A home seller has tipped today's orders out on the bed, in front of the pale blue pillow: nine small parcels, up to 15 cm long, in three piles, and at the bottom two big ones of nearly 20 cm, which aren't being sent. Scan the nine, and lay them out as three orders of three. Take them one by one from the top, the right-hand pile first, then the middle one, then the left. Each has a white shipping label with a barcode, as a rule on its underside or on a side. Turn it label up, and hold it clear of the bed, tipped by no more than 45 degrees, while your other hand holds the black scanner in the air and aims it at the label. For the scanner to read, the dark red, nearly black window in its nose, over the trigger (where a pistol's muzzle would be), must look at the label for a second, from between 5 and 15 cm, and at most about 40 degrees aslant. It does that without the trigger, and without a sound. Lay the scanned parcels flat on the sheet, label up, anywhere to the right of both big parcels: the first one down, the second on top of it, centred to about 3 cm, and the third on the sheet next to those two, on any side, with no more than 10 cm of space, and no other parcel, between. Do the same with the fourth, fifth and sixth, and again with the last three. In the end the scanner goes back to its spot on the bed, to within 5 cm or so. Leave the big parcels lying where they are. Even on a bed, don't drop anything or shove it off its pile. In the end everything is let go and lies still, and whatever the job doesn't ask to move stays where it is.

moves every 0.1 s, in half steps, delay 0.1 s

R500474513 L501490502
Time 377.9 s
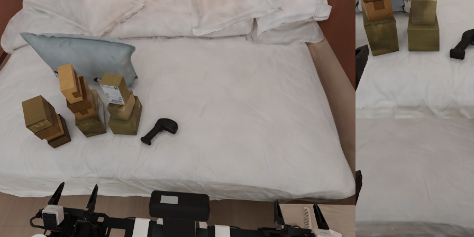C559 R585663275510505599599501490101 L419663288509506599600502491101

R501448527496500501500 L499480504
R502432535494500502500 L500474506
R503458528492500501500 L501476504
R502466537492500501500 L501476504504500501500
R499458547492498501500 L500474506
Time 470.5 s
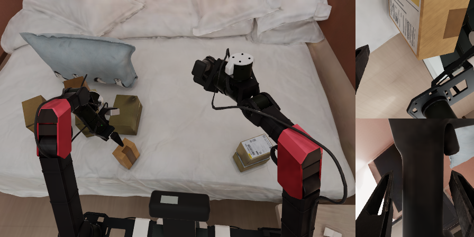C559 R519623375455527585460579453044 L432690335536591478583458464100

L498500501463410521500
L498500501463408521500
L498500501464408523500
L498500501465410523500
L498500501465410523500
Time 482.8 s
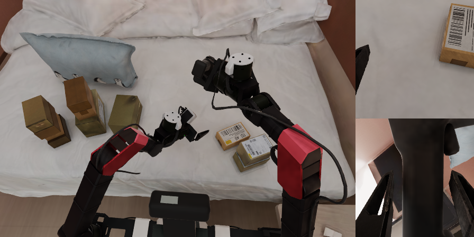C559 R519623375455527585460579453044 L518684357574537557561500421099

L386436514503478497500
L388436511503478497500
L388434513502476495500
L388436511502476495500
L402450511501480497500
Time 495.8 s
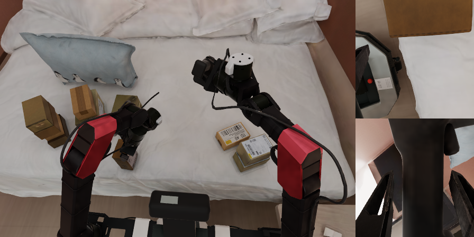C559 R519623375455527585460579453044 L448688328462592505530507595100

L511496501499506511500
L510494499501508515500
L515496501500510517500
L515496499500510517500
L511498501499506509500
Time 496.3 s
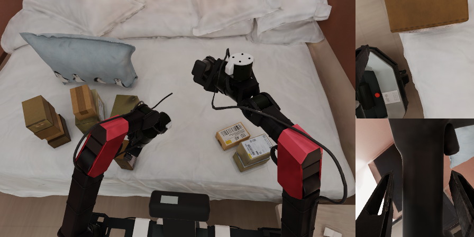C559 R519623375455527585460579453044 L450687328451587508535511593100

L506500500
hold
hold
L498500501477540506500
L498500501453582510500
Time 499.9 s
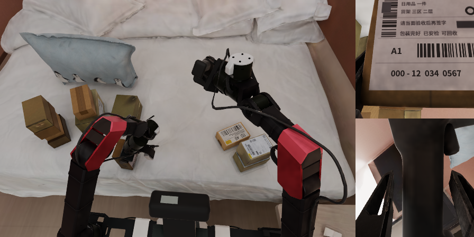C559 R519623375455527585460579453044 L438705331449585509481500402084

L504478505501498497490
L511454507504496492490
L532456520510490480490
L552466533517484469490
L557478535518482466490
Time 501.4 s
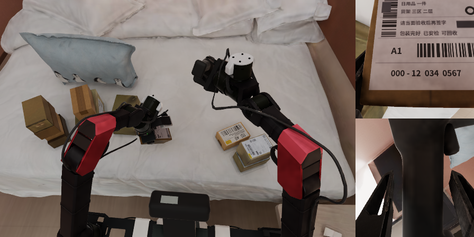C559 R519623375455527585460579453044 L468693349507595529529526408084

L562478532517484464490
L559478528515484465490
L559478530517484464490
L561478530517484464490
L560476528518486466490
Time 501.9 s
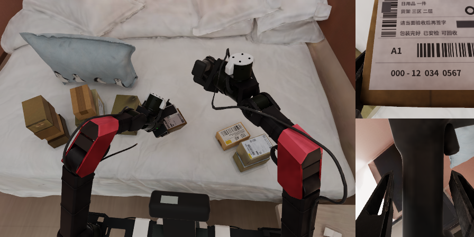C559 R519623375455527585460579453044 L482689358529585545552526418084

L562478527518486466490
L562480527515484465490
L558484527514486468490
L548484522512488473490
L538486519510490480490
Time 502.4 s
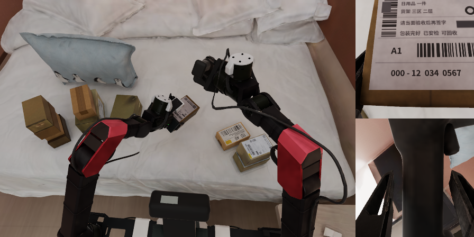C559 R519623375455527585460579453044 L496685365543568560569519430084

L525488510508496487490
L523490507507496489490
L522488509506494487490
L524490509506496487490
L522490507505496490490
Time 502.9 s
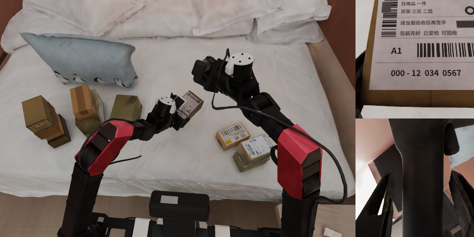C559 R519623375455527585460579453044 L501684368546560566575514435084

L519488506505496490490
L521488505505498490490
L520484508507496489490
L515488506506496492490
L513488502504500494490
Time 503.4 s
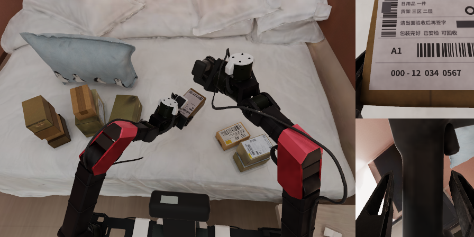C559 R519623375455527585460579453044 L504683370547555569578511438084

L508490499
L506492500
L506492500
L506492500
L504494499
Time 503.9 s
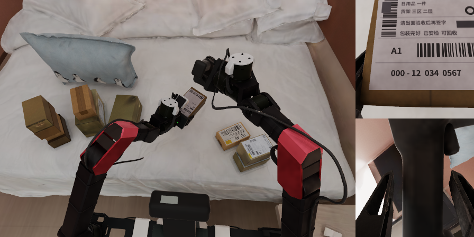C559 R519623375455527585460579453044 L505683370548553570578511438084

L504494499
L502496499
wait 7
L516526503497498499490
L530550507497496497490
L541570507497496497490
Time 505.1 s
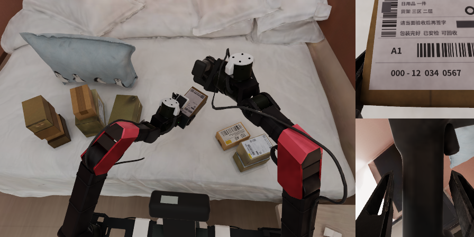C559 R519623375455527585460579453044 L507683370548552571579509439084

L526556502
L527550505497498497490
L534544512498496494490
L540560512498496494490
L527550503
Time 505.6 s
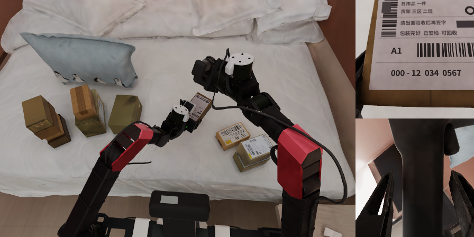C559 R519623375455527585460579453044 L515696372548552571581505442084

L524552502496498499490
L530550509
L541562509499498496490
L528546503
L519552506497498499490
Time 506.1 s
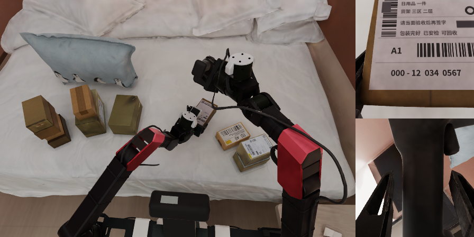C559 R519623375455527585460579453044 L522710373548553570582501443084

L518554515
L516548516
L507550508
L502548506
L502526506500500500517
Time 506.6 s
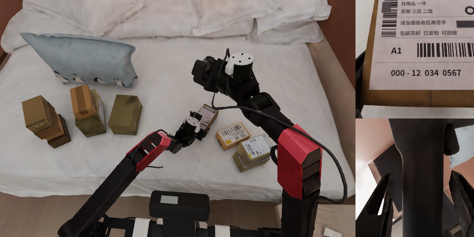C559 R519623375455527585460579453044 L525722374548553570583500444084

L499510504500500500517
L499502503500498500514
L496506501
L496510499
L496510499
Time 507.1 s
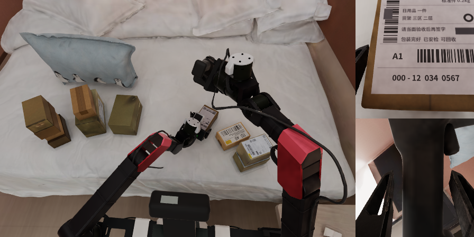C559 R519623375455527585460579453044 L526722375548552571583500444099

L497508499
L479474476
L460440450
L436424455504494499500
L424428469508488497500
L416460485504486501500
L415484491501484502500
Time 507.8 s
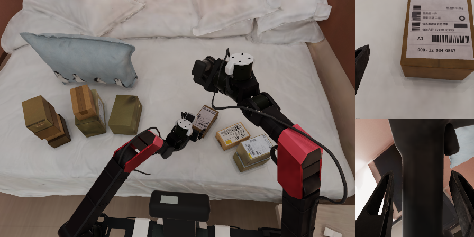C559 R519623375455527585460579453044 L515708367545548575585501448099

L416484502503484501500
L447490499503490501500
L449486501504490501500
L437482501504488501500
L423480499504486501500
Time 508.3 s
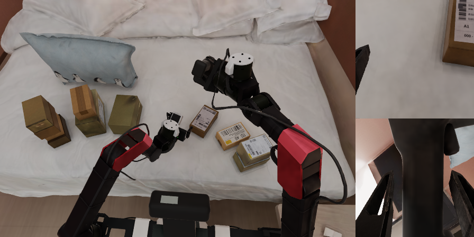C559 R519623375455527585460579453044 L499705367537547580590502457099

L444484504504488501500
L448486501504490501500
L439484500504488501500
L425482498504486501500
L446484504504488501500
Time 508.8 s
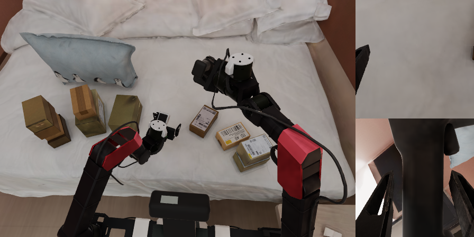C559 R519623375455527585460579453044 L485700368529543586594503467099

L448486501504490501500
L437482501504488501500
L425480498504486501500
L446484502504490501500
L449486499503490501500
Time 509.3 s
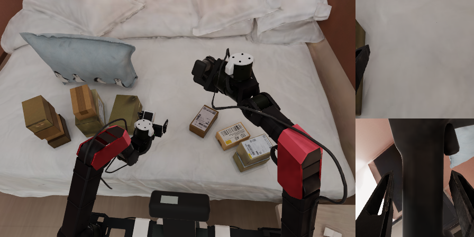C559 R519623375455527585460579453044 L472695369521539590597503476099

L437482501504488501500
L426476500506484500500
L446484502504488501500
L451486498503490501500
L436482499504488501500
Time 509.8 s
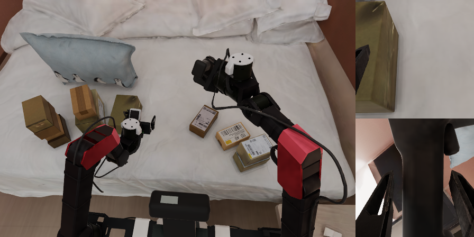C559 R519623375455527585460579453044 L458691370511535593599504487099

L424476501507486502500
L445486500504490501500
L451488498503490501500
L439482500504488501500
L428474500506486500500
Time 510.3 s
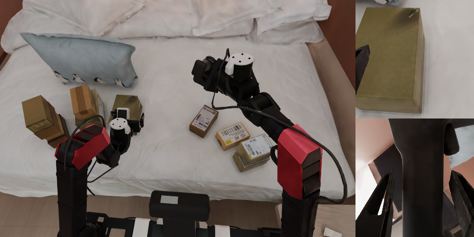C559 R519623375455527585460579453044 L444686370502531595600504497099

L447484499504490501500
L451486498503490501500
L439482500504488501500
L426476500506486500500
L449484499503490501500
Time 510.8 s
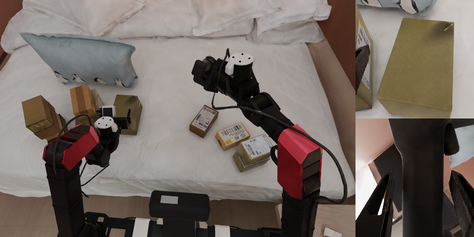C559 R519623375455527585460579453044 L429681371492527596600503507099

L451486498503490501500
L441482499504488501500
L423480499504484501500
L449484499504490501500
L451484500504490501500
